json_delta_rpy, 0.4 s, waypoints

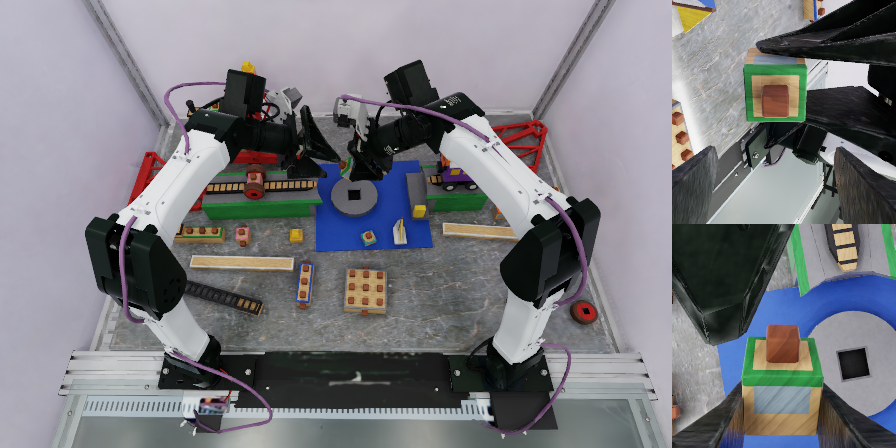R 359 -8 242, 11 78 -61, 99 -16 -2, 31. L 353 45 269, 21 -84 -50, -7 -52 85, 56. Camera -110 4 850, 49 3 -87, 1 -100 -3

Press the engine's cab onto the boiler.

{"right": {"position": {"x": -0.5, "y": -0.1, "z": 0.8}, "rotation": {"roll": -0.1, "pitch": 0.0, "yaw": 0.0}, "grip": 0.20}, "left": {"position": {"x": 6.8, "y": -24.3, "z": -12.5}, "rotation": {"roll": 0.7, "pitch": 0.5, "yaw": -0.3}, "grip": 0.66}}
